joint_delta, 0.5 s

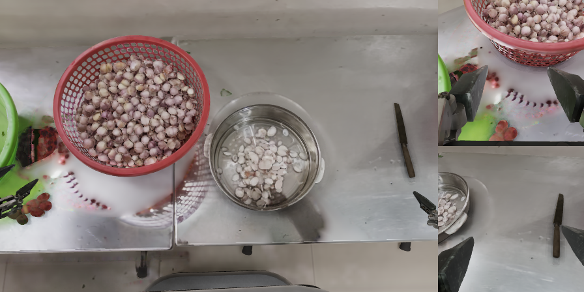R joints -109 65 86 113 22 -25 -60, 294 -456 211, 75 31 -59, 37 -93 -3, 88. L joints 94 -61 -79 -116 -8 28 70, 335 411 220, 68 -39 -62, -52 -85 -5, 60. Camera 114 1 1040, 32 -1 -95, -2 -100 0

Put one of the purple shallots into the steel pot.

L363753752514517524481468
